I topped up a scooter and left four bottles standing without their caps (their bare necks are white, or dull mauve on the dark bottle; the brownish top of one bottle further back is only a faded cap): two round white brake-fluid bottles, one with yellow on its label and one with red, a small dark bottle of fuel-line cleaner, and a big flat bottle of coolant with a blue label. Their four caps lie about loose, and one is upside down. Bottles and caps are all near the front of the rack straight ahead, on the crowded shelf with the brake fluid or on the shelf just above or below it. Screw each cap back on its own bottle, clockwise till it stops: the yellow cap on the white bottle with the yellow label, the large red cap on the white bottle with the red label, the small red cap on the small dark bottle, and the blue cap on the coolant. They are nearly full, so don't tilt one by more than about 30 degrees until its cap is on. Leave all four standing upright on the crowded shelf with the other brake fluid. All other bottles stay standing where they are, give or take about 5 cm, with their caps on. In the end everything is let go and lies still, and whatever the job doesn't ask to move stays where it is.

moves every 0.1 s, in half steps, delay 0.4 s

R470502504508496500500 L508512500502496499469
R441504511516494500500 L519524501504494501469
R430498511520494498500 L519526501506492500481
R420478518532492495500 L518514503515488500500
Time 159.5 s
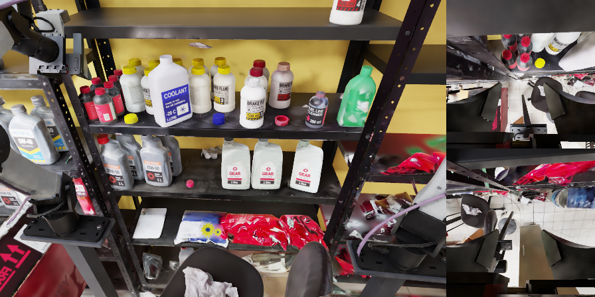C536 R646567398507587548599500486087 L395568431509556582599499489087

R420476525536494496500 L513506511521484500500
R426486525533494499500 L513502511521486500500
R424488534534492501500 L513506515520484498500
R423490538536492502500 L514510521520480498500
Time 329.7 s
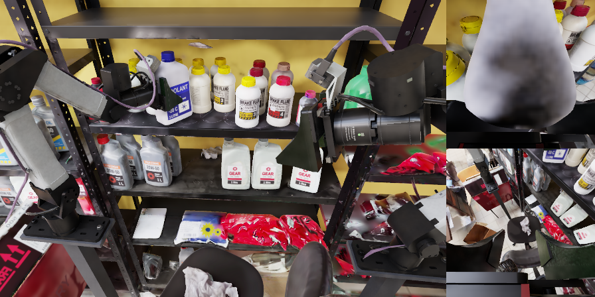C536 R525573349422536552558507581063 L459595455568507573573498432059

L504508491
L502506493
L503506495
L501506496
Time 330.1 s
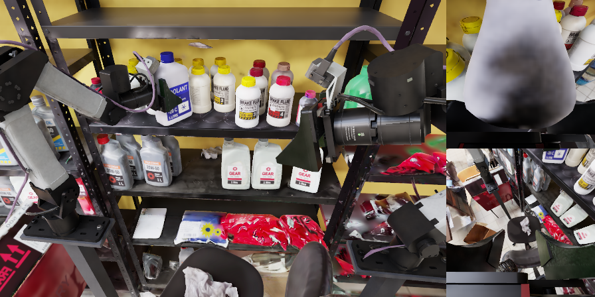C536 R525573349422536552558507581063 L459596455568505573573499432059

L501506498
L501504498
L501504498
L501504498
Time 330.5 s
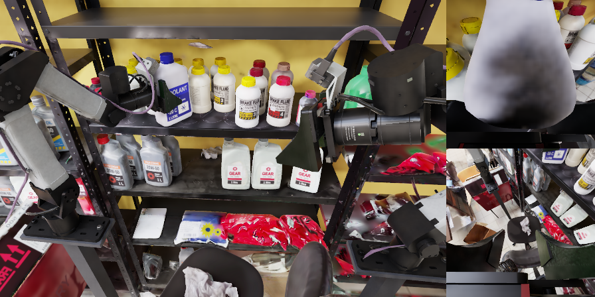C536 R525573349422536552558507581063 L459596454569504573573500431059

L499504498
L501504498
L501504498
L500504500
L500504500
L500504500498500499521
L501504498498500499521
L500504500498500499519
L496534499487498506500
L494552502480496510500
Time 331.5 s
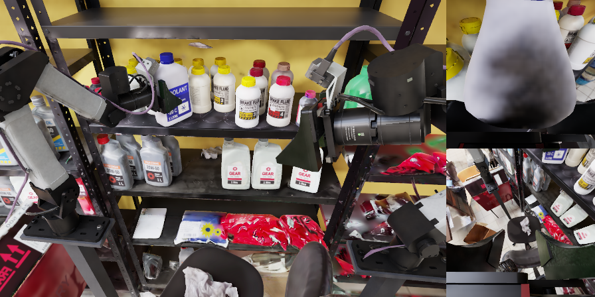C536 R525573349422536552558507581063 L459596454569504572572500431059

L494556502478496510500
L494554502480496510500
L494554502480496510500
L494548500482498509500
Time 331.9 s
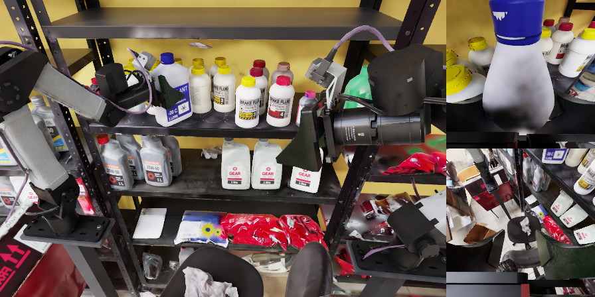C536 R525573349422536552558507581063 L460589454570494571571502430079

L485542485482500509500
L476530474484500509500
L460516453488502508500
L445504437493502504500
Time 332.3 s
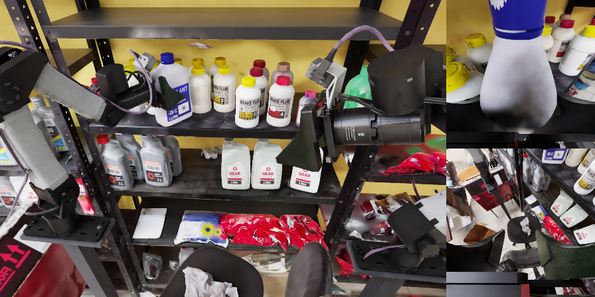C536 R525573349422536552558507581063 L460591454570497571571501430079

L440506428493504504500
L443514425491506505500
L464524446491508505500
L469526449491508505500
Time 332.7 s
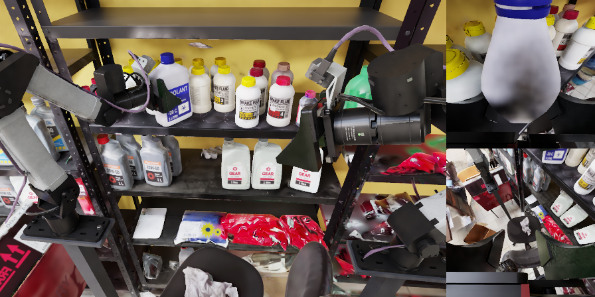C536 R525573349422536552558507581063 L456593451569503572572499431079

L470528452491506505500
L465524450491504505500
L477518463495506504500
L490518465493506504500
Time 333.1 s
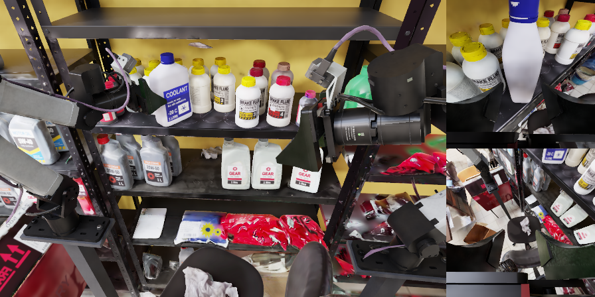C536 R525573349422536552558507581063 L447589442569502572572499431079

L497526466491506505500
L498522463491504505500
L498518465493504504500
L500522469493504504500
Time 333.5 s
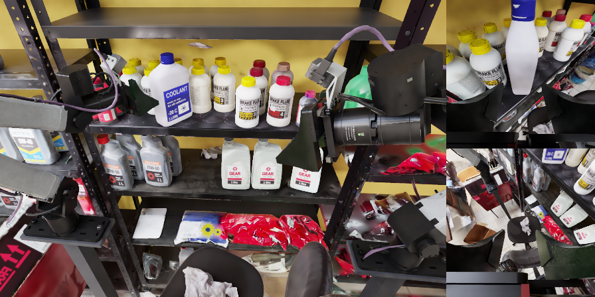C536 R525573349422536552558507581063 L443587437569502572572499431079

L500526471493504504500
L500524471493504504500
L501524473493504504500
L500524479493502504500
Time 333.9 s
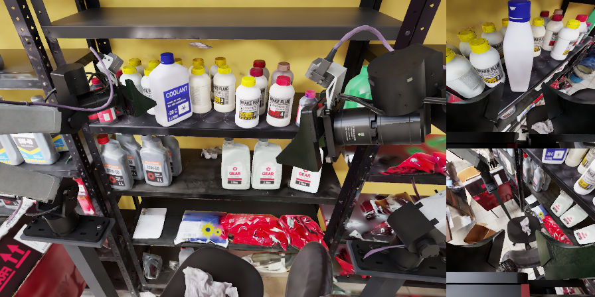C536 R525573349422536552558507581063 L442586434569502572572499431079

L501528483493502504500
L503528487493502504500
L501526489495502504500
L500524492
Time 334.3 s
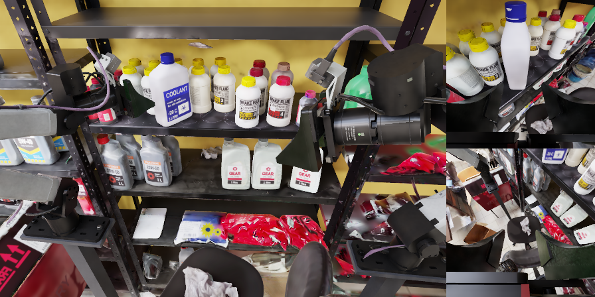C536 R525573349422536552558507581063 L441585432570503572572499430079

L500522492
L500518494
L501510496
L501504498
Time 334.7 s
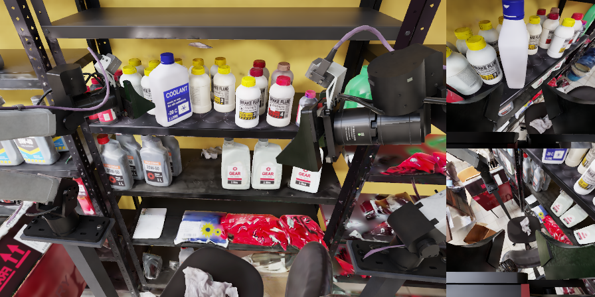C536 R525573349422536552558507581063 L442586430570504571571498430079

hold
hold
hold
hold
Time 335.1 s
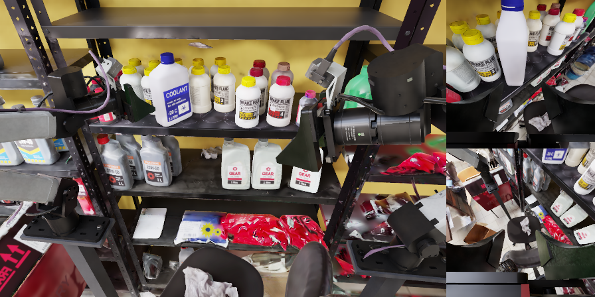C536 R525573349422536552558507581063 L442589430570506571571497430079

hold
hold
hold
hold
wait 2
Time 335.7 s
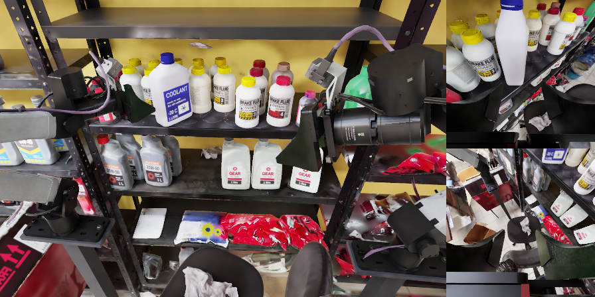C536 R525573349422536552558507581063 L442589429570506571571498430079

hold
hold
hold
hold
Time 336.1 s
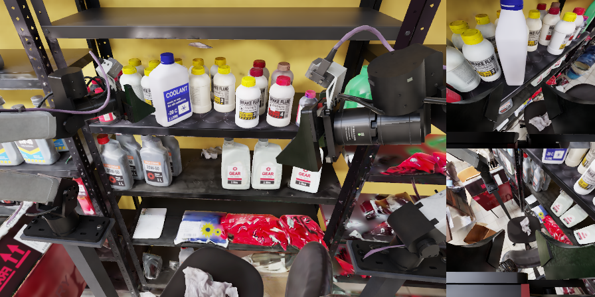C536 R525573349422536552558507581063 L442589429570506571571498430079

hold
hold
hold
hold
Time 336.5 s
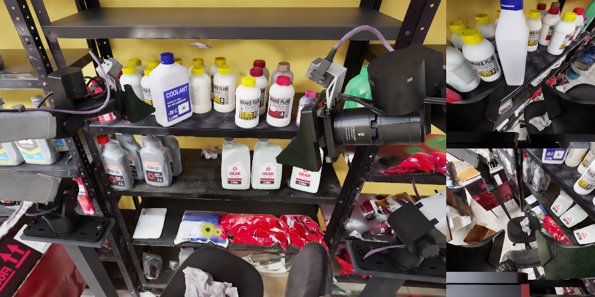C536 R525573349422536552558507581063 L442589429570506571571498430079

done
